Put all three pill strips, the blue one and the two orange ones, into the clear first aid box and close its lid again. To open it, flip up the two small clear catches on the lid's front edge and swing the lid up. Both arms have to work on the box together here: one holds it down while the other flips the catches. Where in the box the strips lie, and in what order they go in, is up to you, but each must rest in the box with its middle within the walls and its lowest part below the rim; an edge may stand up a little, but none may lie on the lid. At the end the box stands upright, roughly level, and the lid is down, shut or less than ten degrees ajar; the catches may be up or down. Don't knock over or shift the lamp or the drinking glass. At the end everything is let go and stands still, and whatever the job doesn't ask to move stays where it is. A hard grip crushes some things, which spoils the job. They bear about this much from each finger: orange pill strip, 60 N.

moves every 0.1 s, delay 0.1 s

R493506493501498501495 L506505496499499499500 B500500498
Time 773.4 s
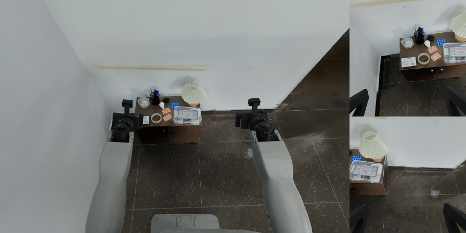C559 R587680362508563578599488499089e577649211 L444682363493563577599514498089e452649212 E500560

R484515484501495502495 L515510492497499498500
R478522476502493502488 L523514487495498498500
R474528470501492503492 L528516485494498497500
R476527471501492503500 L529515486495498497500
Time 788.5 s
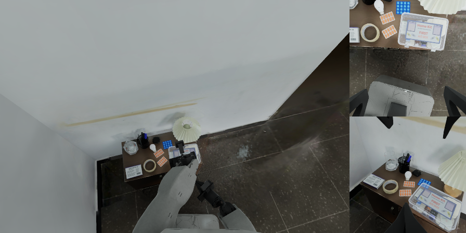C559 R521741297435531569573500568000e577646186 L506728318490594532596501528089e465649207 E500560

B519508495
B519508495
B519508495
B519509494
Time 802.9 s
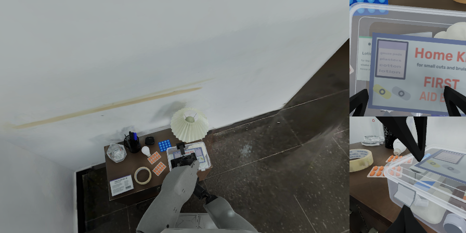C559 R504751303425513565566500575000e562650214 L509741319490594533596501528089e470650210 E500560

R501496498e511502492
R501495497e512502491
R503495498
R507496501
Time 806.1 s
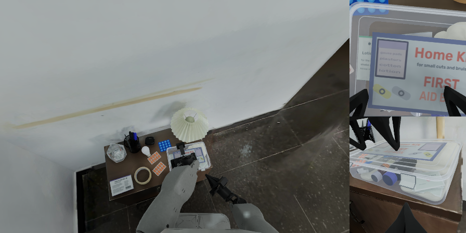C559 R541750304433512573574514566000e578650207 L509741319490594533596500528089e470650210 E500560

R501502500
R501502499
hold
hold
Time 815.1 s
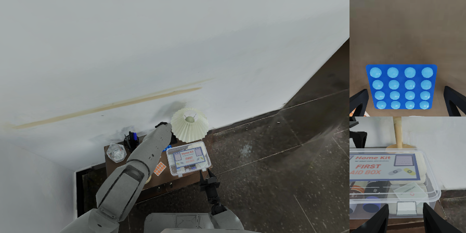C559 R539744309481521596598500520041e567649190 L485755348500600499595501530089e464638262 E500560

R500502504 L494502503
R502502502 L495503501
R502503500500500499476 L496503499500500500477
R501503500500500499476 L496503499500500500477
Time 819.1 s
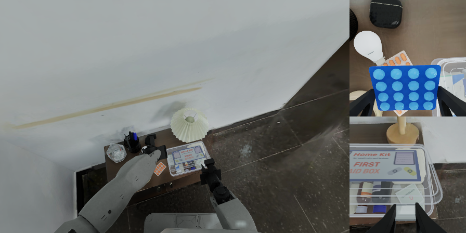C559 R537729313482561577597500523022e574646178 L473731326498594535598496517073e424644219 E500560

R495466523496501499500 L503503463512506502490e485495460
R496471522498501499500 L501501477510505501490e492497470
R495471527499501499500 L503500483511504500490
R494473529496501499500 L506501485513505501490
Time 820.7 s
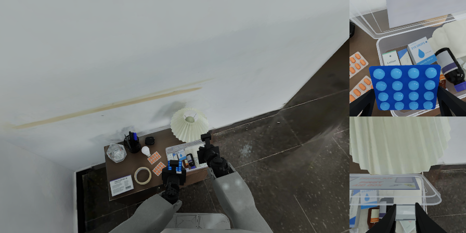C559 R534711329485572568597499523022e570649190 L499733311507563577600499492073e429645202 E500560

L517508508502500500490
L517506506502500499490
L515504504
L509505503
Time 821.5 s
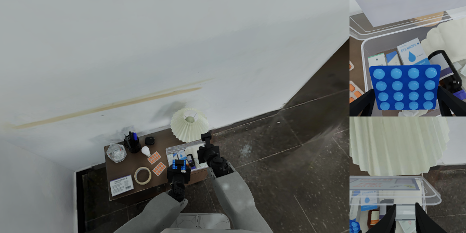C559 R534710330485572568597499522022e570649190 L505738314505561579600500493073e436648205 E500560

L507506503
L505503502
L504501501
L503500501
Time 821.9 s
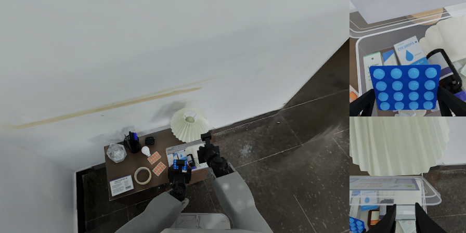C559 R534710330485572568597499522022e570649190 L506740314506561579600500493073e438648206 E500560

L503500501
L503500501
L503500501
L502501500
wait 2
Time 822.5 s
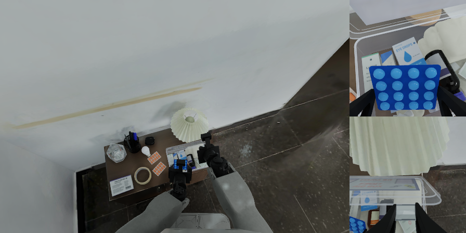C559 R534710330485572568597499522022e570649190 L506740314506561579600500493073e438648206 E500560

hold
hold
hold
R500502499
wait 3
L500502500500500500515
L500502500501500500515
L500501500500500500512
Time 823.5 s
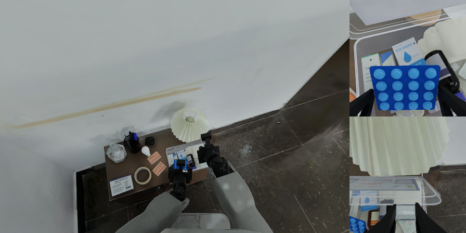C559 R534710330485571568597499522022e570649190 L506740314506561579600500493080e438648206 E500560

hold
hold
L499502500
L499502500
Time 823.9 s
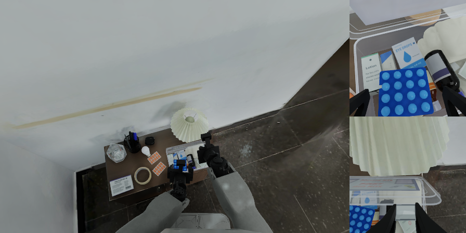C559 R534710330485571568597499522022e570649190 L507740314506560579600500492086e438648206 E500560

L495493495
L491483491500501501500
L479482496498503502500
L462493500495504504500
L457496506494504504500
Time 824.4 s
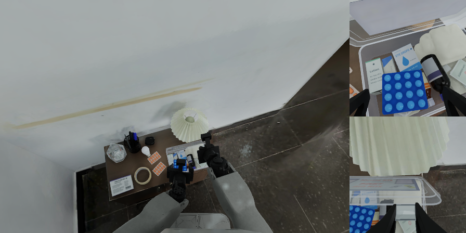C559 R534710330485571568597499522022e570649190 L505733313509562578599500489086e432646204 E500560

L458494509495505504500
L462492510495506504500
L462492511495506504500
L460495513492507505500e472489509
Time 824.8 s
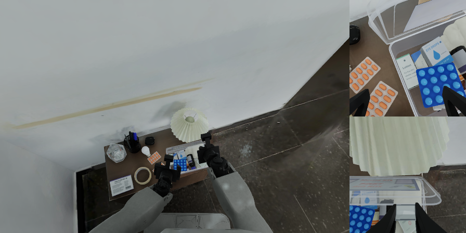C559 R534710330485571568597499522022e570649190 L490732315510569571598504482086e419642206 E500560

L459497515489509507500e473489514
L472501515488511507493
L485504516488512507493
L491507516488511507490
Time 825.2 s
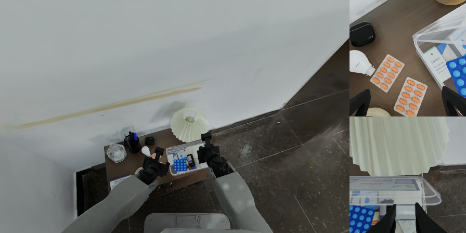C559 R534710330485571568597499522022e570649190 L477732319513581557594508468082e410638212 E500560

L492507516488511507495
L491507516489511507492
L489506517489511508495
L487506518489511508491
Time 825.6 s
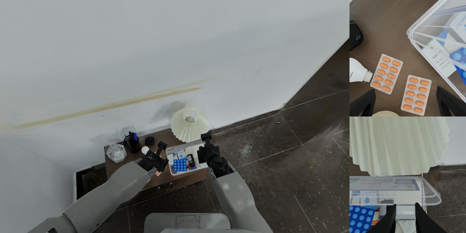C559 R534710330485571568597499522022e570649190 L477735322514591539587508451070e409636225 E500560

L489505519488511508494
L489506520489511508493
L491506522489511508500
L495507521491509507500e507488548
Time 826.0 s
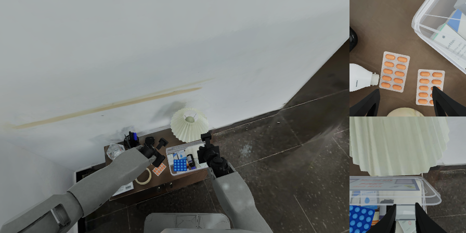C559 R534710330485571568597499522022e570649190 L472739325509598520577506436061e410633239 E500560

L501506519493507505500e509489543
L502505516494506504500
L500503516496505503500
L500502514497504503500
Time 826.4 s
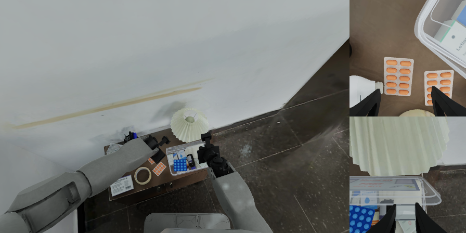C559 R534710330485571568597499522022e570649190 L472742329504600508569503428060e413630254 E500560

L501505508496504503500
L502506508496504503500e510493524
L503506507496504502500e510492525
L502502509
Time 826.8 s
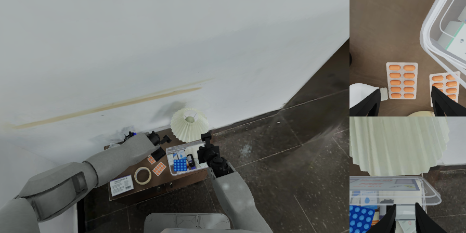C559 R534710330485571568597499522022e570649190 L472746330500600500565500424060e417628261 E500560

L501496514
L500498507
hold
hold
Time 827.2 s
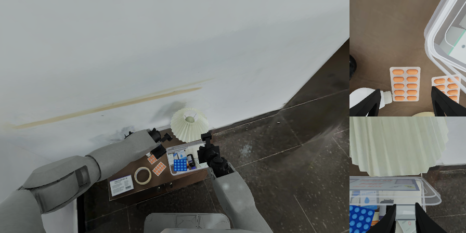C559 R534710330485571568598499522022e570649190 L473744333500600500564500423060e418626265 E500560

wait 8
L498511499
L496521498
L496525496
L500524494
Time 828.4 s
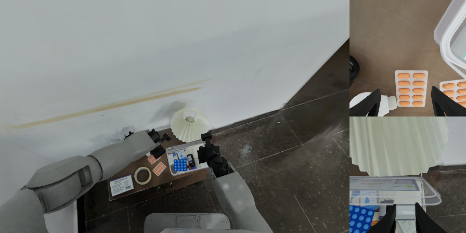C559 R534710330485571568598499522022e570649190 L471748334500600502565501424060e420627265 E500560

L503515497
L503508499
L501504500e502498507
L501504500e501497508
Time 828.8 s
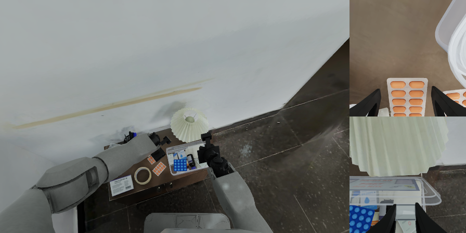C559 R534710330485571568598499522022e570649190 L471754332500600500564500423060e424629265 E500560

L500502501
L500500500 B500500500
L500500500500500500500
hold
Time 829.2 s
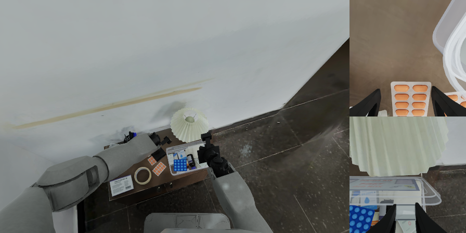C559 R534710330485571568598499522022e570649190 L472754333501600501564500423060e424628265 E500560

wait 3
L500502499499500501500
L499503499
L501503500
L500504499
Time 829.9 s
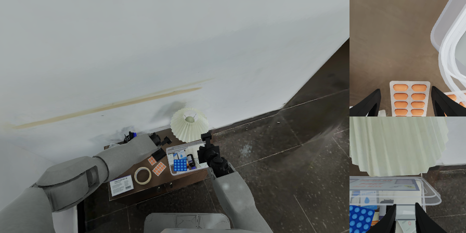C559 R534710330485571568598499522022e570649190 L472754332501600501564500423060e424628265 E500560

L501503499
L502503499e501497507
L502503499e501496509
L502501503500500500479
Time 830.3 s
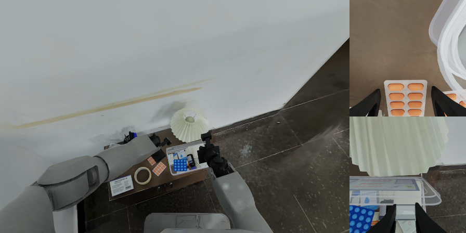C559 R534710330485571568598499522022e570649190 L472755331500600499564499423060e424628266 E500560

L502501504501500500479
L502502501500499500489
L502502499500500500491
L502502499500500500491
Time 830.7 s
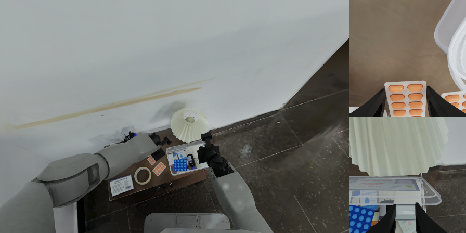C559 R534710330485571568598499522022e570649190 L471754332500600500564500424048e424627268 E500560

L502502499500500500491
L502502499
L501502499
L501502499
L501502499
L501502499
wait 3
L500499500
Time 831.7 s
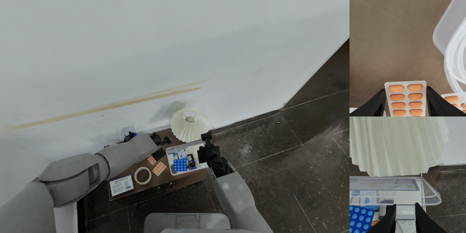C559 R534710330485571568598499522022e570649190 L472754332500600500565500424048e424627268 E500560

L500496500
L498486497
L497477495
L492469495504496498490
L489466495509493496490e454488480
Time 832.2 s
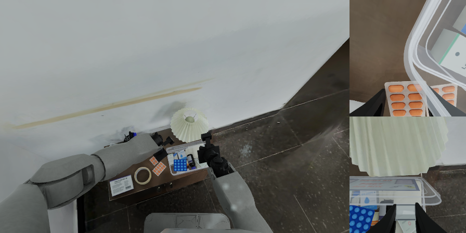C559 R534710330485571569598499522022e570649190 L475748331502600501565500424048e419625266 E500560

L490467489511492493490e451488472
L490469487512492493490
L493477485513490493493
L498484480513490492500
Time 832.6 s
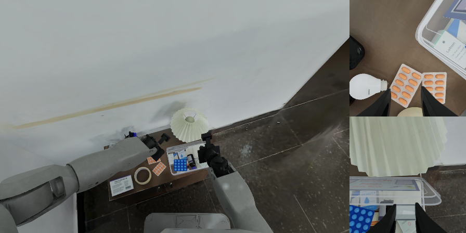C559 R535710330486571569598499522022e570649190 L474734330510598519574506433036e404622256 E500560

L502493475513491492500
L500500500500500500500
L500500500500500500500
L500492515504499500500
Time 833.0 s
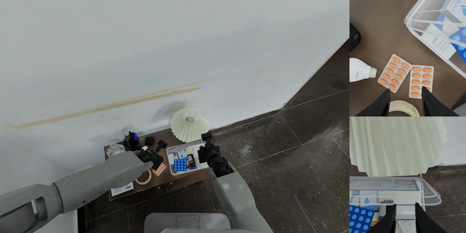C559 R535710330486571569598499522022e570649190 L474733321514595528579506439037e397623245 E500560

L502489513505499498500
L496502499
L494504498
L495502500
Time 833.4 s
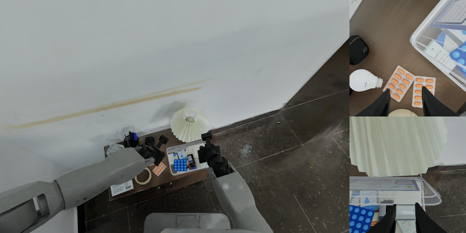C559 R535710330485571569598499522022e570649190 L476729326516593533580507440037e398623246 E500560

L496500502
L496500502
L498501501
hold
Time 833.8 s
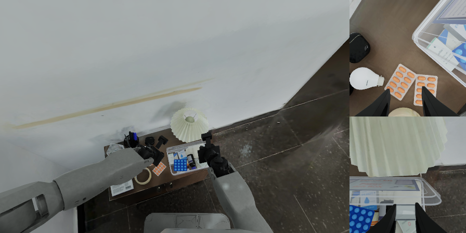C559 R535710330485571569598499522022e570649190 L475729326515593533580508440037e397622246 E500560

hold
hold
L498505500498495500509
L495508500496491500509
L493513499495486500518
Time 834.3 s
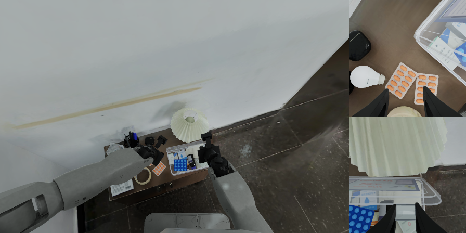C559 R535710330485571569598499522022e570649190 L474729326514594532582507443042e398623246 E500560

L496517496493484499514
L498519493492483498521
L497519494493483499514
L495518495493483499521
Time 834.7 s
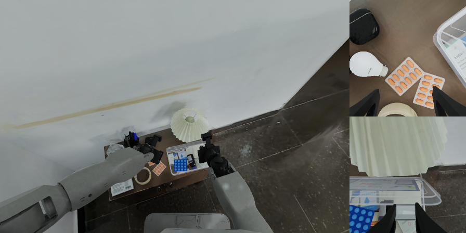C559 R535710330485571569598499522022e570649190 L470734327507596527593503463065e402627243 E500560

L496518494493484499514e513510500
L499512495495490499508e507504504
L500509499496490499507
L499507504495486500507
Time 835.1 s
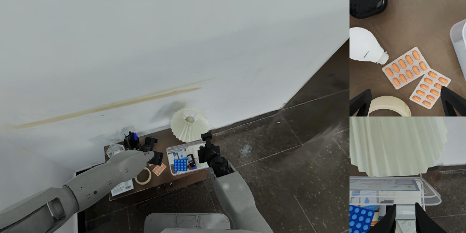C559 R535710330485571569598499522022e570649190 L467740323503598518598500481083e406630242 E500560

L502507505494482499505
L507508499493483498500
L509509496493483498500
L507510496493483499500
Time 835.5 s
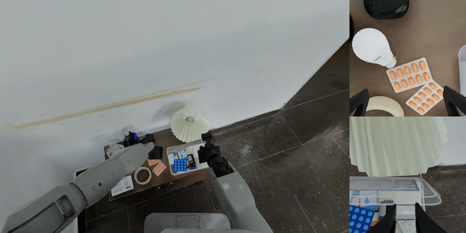C559 R535710330485571569598499522022e570649190 L466741327500599512600499504087e412634243 E500560

L507509498493483499500
L507507500493483499500e515507506
L506507501495486499500e512504508
L504507502496489499500
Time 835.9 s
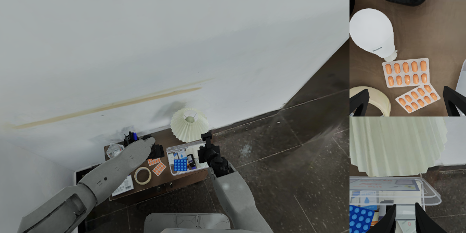C559 R535710330485571569598499522022e570649190 L467744325500600502596500527087e419637243 E500560

L503504503499494500500
L503501503
L502501501
L502501500
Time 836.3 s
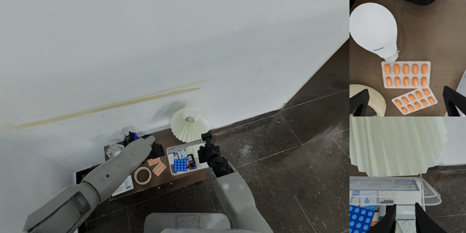C559 R535710330485571569598499522022e570649190 L467745326500600499594501535087e421637244 E500560

L502502500
L502502500
L502501500
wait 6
L499510500
L498516499
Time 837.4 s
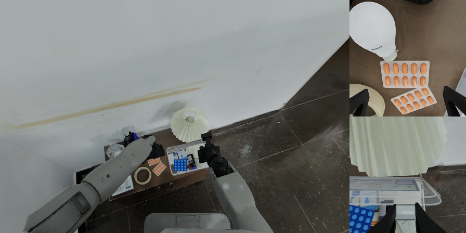C559 R535710330485571569598499522022e570649190 L468745326499600500594501535087e421638244 E500560

L499517499
L499514499
L499511501
L500510502
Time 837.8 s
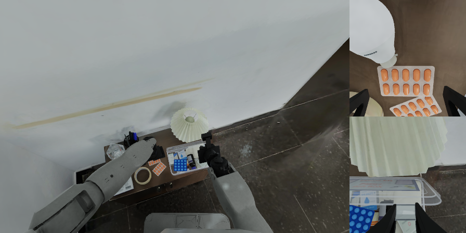C559 R535710330485571569598499522022e570649190 L468750325499600499594501535087e424638245 E500560

L500506501
L500506500e499499506
L499506500e498498507
L498505503
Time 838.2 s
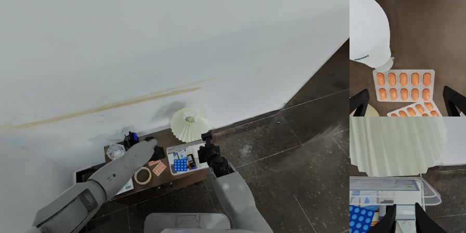C559 R535710330485571569598499522022e570649190 L469753325499600499594501534087e425638246 E500560

L496504504
L497504502
L498504500
L498504501
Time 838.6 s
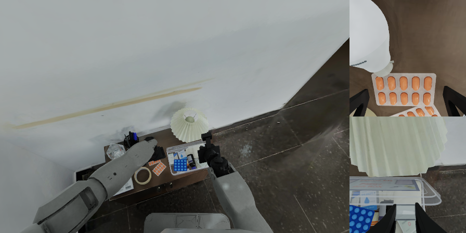C559 R535710330485571569598499522022e570649190 L468754326499600499594501534087e425638248 E500560

L499504501
L500504501
L501503500
L500503500
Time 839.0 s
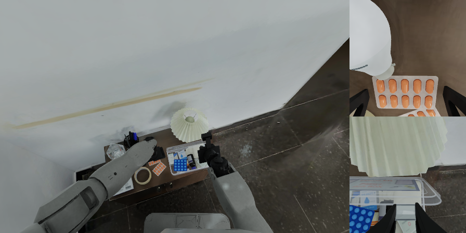C559 R535710330485571569598499522022e570649190 L468754326499600499594501535087e425638248 E500560

L499502500e497499504
L499502500e497499504
L499501501
L498502501
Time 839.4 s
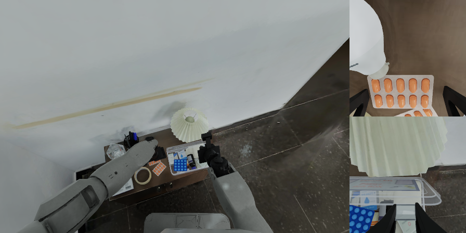C559 R535710330485571569598499522022e570649190 L469754326499600500594501534087e425637249 E500560

L499503499
L499502499
hold
hold
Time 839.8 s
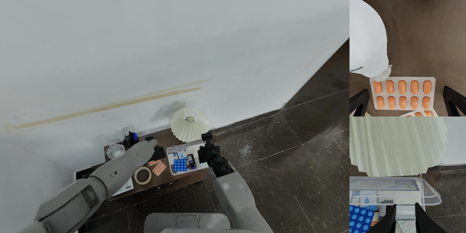C559 R535710330485571569598499522022e570649190 L468755326499600500594501534087e425637249 E500560

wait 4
L498502500500500499493
L498502499500500499493
L497502499499500500477
L498502500499500501482
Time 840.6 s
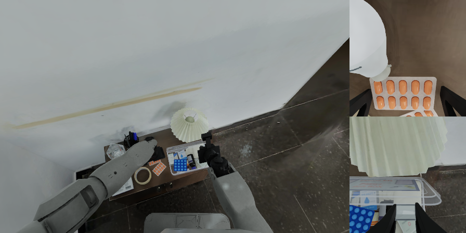C559 R535710330485571569598499522022e570649190 L468755326500600500594500535077e425637249 E500560

L500501500500500500490
L500502500500500500491
L499502499500500500491
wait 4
L500499501
L500498500
L502487499
L504477498
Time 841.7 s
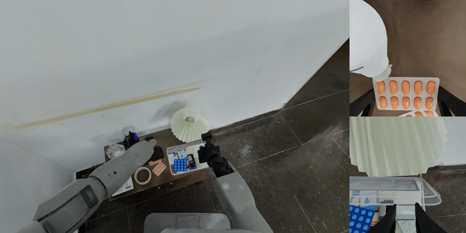C559 R535710330485571569598499522022e570649190 L468754326500600500594500535072e424637248 E500560

L507474492506504500490
L507477486511507501490
L506483478514509502490
L507488475515510502490
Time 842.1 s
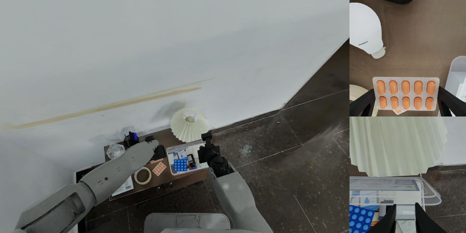C559 R535710330485571569598499522022e570649190 L472742325500599511596497529072e416635243 E500560

L507489479516511502490
L507489483516510501490
L508489486516510501490
L508490487516510501490
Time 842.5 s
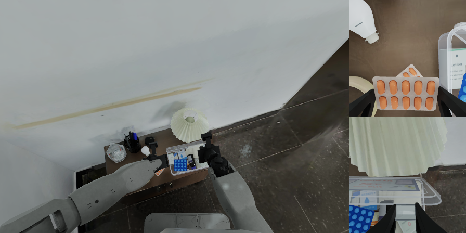C559 R535710330485571569598499522022e570649190 L476738318500594533599495514072e407633235 E500560

L509491487516510501490
L509491486515510501490
L510491486515510501490
L512491488516510501490
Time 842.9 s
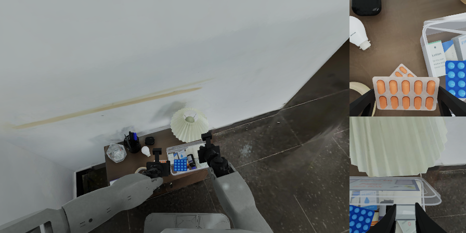C559 R535710330485571569598499522022e570649190 L480733313505584553600495498072e402631230 E500560

L522496494513508500490
L532501499510506500490
L537502504508505500490e525518496
L543502506508505499490e530520496
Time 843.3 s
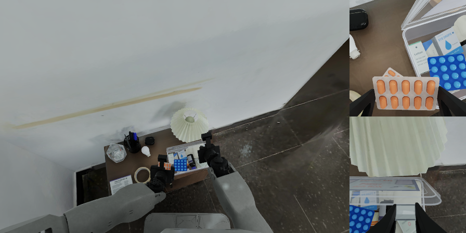C559 R535710330485571569598499522022e570649190 L487732311510574566599498486072e403632228 E500560

L542504506507504499490
L541508501505504500490
L529505501503503500490
L524504504503502499490
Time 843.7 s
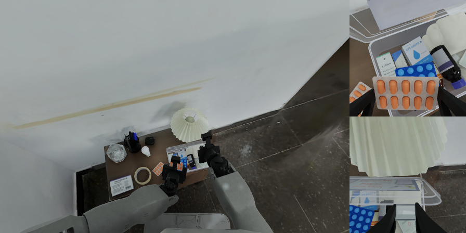C559 R535710330485571569598499522022e570649190 L502733312515569571598499480072e414638228 E500560

L520505508504501499490e520511497
L516508508503501500490e521511496
L517507503502501500490
L516508496
